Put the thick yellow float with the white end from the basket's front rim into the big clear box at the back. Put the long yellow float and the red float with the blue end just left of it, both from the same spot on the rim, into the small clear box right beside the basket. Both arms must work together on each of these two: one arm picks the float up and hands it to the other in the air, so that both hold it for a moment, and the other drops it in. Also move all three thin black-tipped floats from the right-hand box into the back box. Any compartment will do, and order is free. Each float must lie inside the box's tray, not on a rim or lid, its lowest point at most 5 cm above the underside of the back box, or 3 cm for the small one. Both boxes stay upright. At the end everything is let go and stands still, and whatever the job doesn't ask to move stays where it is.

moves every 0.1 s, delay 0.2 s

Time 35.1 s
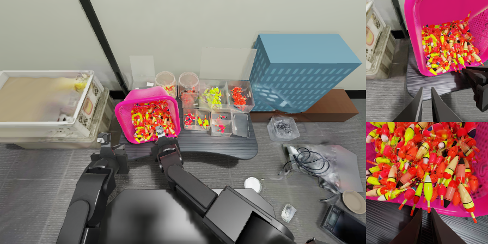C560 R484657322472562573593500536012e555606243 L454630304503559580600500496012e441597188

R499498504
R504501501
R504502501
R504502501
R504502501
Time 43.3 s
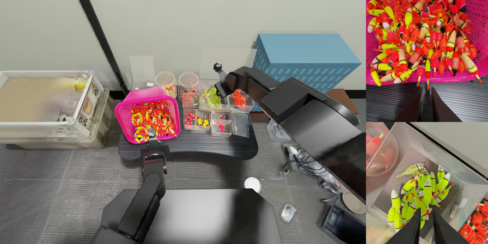C560 R548648377480593531585501553016e584570296 L479655318489563577599500514012e453607215

L500506502
L500506501
L500506501
L500505501
L501503500
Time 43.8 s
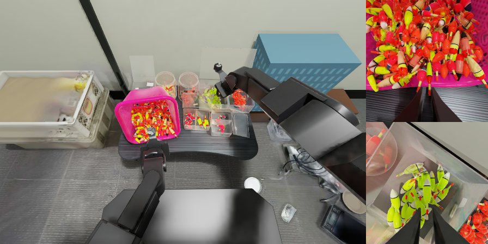C560 R549649377480593531585501553016e584570296 L478657320489562577599501514012e451607218

L501502499
L501502499
L501502500
L501502500
hold
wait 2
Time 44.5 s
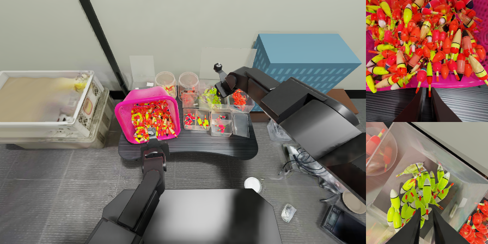C560 R549649377480593531585501553016e585570296 L478657321489563577599501514012e451607218

hold
R501493498500500500508 L502500500
R504488496500500500508 L503500500
R505475491501500502505 L503500500500500499488
R515473482 L503500500500500499488
R513480487502501503500 L502499501
R505483483502501506500 L502499500
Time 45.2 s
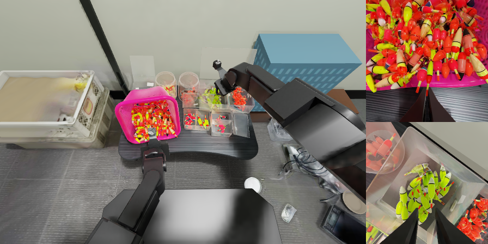C560 R549643374481594529584500554023e589571293 L478658321489563577599501514002e451607218

R502484472499502507500 L502499500
R505488468499501506500 L502499500e495500504
R504490468500502506500 Le494500505
R499488467500503508500 L502499501
R496490464499502509500 L496500500
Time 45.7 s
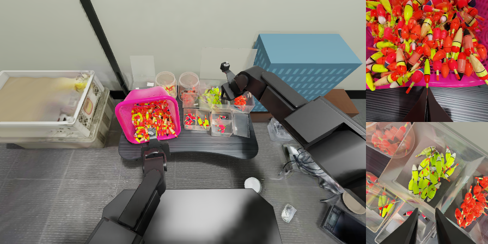C560 R551637362475593529585507552024e600578281 L479658321489563577599499515000e451607219

R491491466498503509500 L496499498
R485489470498504510500 L498497497
R479487472499503511500 L500497495
R477489473498503511500e494518474 L504491492502500500500
R473489474498503511500e490519476 L506488490504500500500
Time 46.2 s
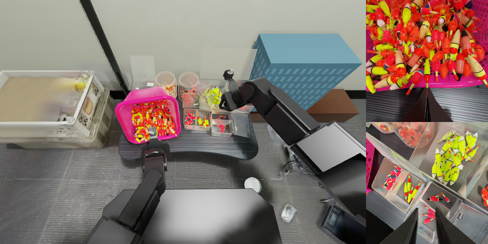C560 R545633347464589527586521547024e605585268 L479657321489563577599500514000e451607219

R466488475498503512500 L508488486503501499500e495499489
R473490482499501509500 L507493489e495499494
R476490483499502509500 L509488491505502500500
R476490480498504511500 L512482491509501500500
R467489473497503513500 L518480486509502500500
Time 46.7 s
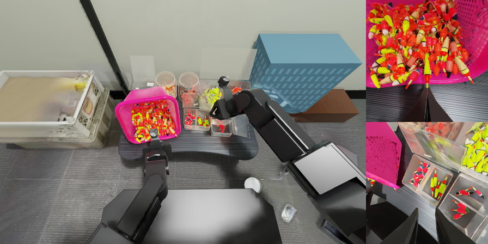C560 R535630337454585526584533542024e602591260 L481652319490559580599500513000e450607217

R476492480498501509500 L514489488505501499500
R478490483499501509500 L515489492505503497500
R476490481497503510500 L517487494508504495500
R467490473496504512500 L519485492509505494500
R476492481498502509500 L511494491503502496500
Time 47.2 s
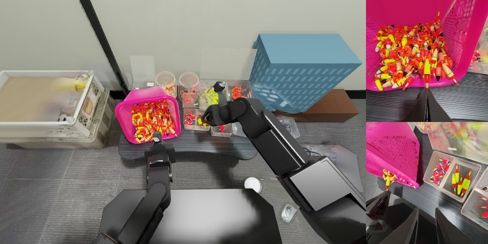C560 R525627328444579525581546536024e597596252 L486643317492545589600499509000e450606212

R478493485499502510500 L511496493504505493500
R478496486498504510500 L514494496508508490500e486498499
R477496485497503509500 L506497495505506494500
R482499489497501507500 L507499494505507493500
R489500497498501506500 L515494496508510488500
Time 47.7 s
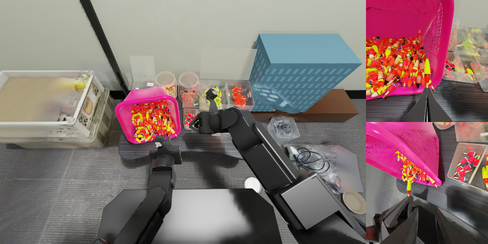C560 R513625320434571526575559530024e590601245 L493638316506533594599487498000e448606210

R493500498499501504500 L513496496508510489500
R497502498498501502500 L508499497507509492500
R500502497 L507504496504506494500
R500501498 L506503499503505495500
R500501498 L507501500503505494500
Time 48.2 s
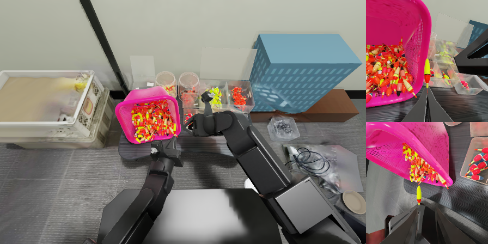C560 R508625319431568526572563528024e587602244 L499634315526515595593471479000e442604211

R500501498 L505501500504505495500
R500501498 L504502499503505496500
L505503499502504496500
L504502499502504496500
L503504499500502498500
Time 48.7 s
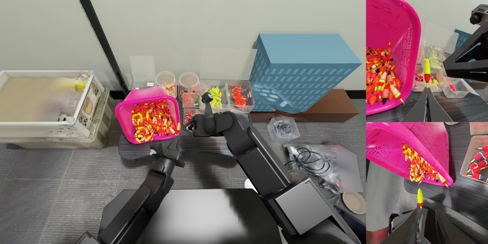C560 R509625318431567525572564528024e587603243 L502632315535504594588464469000e439604214

L499505500
L500504499
L500504499
L500503499
L500503499
L499503499
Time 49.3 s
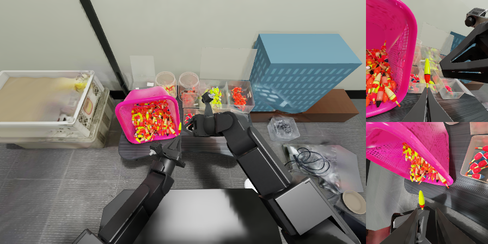C560 R509625318430567525572564527024e587603243 L504632315538501592586462465000e438604215

L499502500
hold
hold
hold
hold
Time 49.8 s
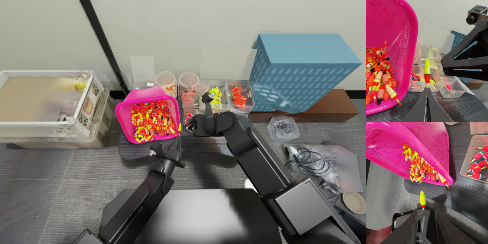C560 R508625318430567525572564527024e586603243 L504633315538502592586462465000e438604215

hold
R497501500
R495502500501499500500
R491505501502498500500
R490507501
R491507501501499498500
R491505501
R493505502
R493505502
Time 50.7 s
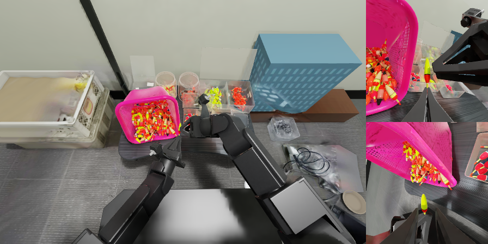C560 R506627318430566525571565528024e585603243 L504633315538502592586462465000e438604215

R494503503
R494502503
R495502505502498499500
R497501504502498499500
R498499503
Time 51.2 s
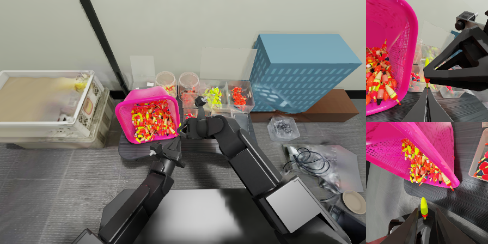C560 R503630318430566525571565528024e583604243 L504633315538502592586462465000e438604215

R498498502
R498498502
R498498502
R498498502
R499498502
R500499502
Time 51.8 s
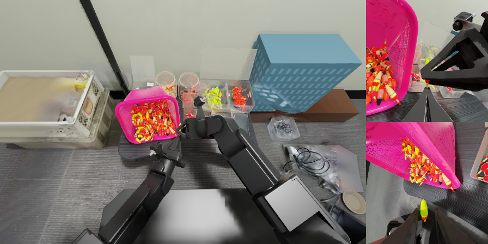C560 R503630319430567525571565528024e583603244 L504633315538502592586462465000e438604215

hold
R500500501501500499482
R501500501500500499482
R500499500500500500493
hold
